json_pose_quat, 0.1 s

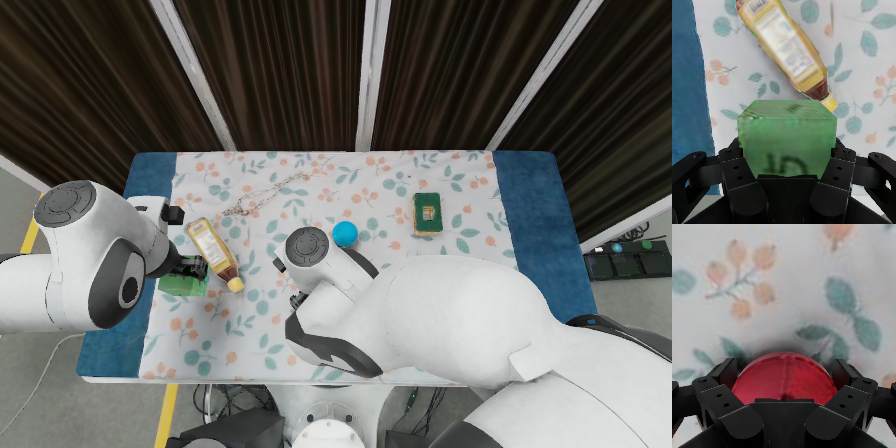R 409 79 14, 2 1 -100, 80 -60 1, 85. L 367 338 165, 0 0 -100, 13 -99 0, 59. Camera 231 -10 864, 38 8 -92, 15 -99 -3
{"right": {"position": [0.409, 0.079, 0.014], "rotation": [0.002, -0.894, -0.447, -0.010], "gripper": 0.085}, "left": {"position": [0.367, 0.338, 0.165], "rotation": [0.001, 0.998, 0.067, 0.000], "gripper": 0.059}}

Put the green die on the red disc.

{"right": {"position": [0.390, 0.060, 0.017], "rotation": [0.000, -0.890, -0.455, -0.001]}, "left": {"gripper": 0.019}}
